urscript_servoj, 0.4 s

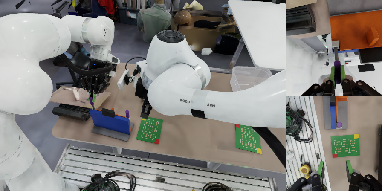R joints 48 -3 10 -114 5 121 -26, 297 97 222, 2 18 -98, 99 -11 0, 49. L joints -35 4 28 -111 -3 70 0, 354 346 183, -71 7 -70, -10 -100 -1, 13. Camera -113 37 798, 64 11 -76, 17 -99 0
servoj([0.8368, -0.0447, 0.1823, -1.9902, 0.0826, 2.1103, -0.4485]) # right
rq_move(112) # right
servoj([-0.6184, 0.0734, 0.4815, -1.9403, -0.0485, 1.2268, -0.0008]) # left
rq_move(216) # left

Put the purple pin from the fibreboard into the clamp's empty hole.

rq_move(111) # right
servoj([-0.6165, 0.0855, 0.4823, -1.9569, -0.0530, 1.2560, 0.0065]) # left
rq_move(255) # left
